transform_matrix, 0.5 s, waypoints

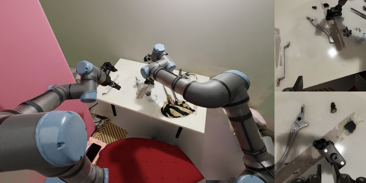R 792 -28 102, 19 12 -97, 50 -87 -1, 22. L 572 222 223, 45 -32 -84, -57 -82 0, 87. Camera -103 42 911, 67 3 -74, 3 -100 -2
right matrix: 0.845 0.499 0.195 0.792 0.484 -0.867 0.120 -0.028 0.229 -0.007 -0.974 0.102; gripper: 0.022
left matrix: 0.686 -0.573 0.448 0.572 -0.478 -0.820 -0.315 0.222 0.548 0.002 -0.837 0.223; gripper: 0.087

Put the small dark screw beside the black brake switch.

right matrix: 0.903 0.428 0.012 0.648 0.428 -0.904 0.010 -0.077 0.015 -0.004 -1.000 0.046
left gripper: 0.088
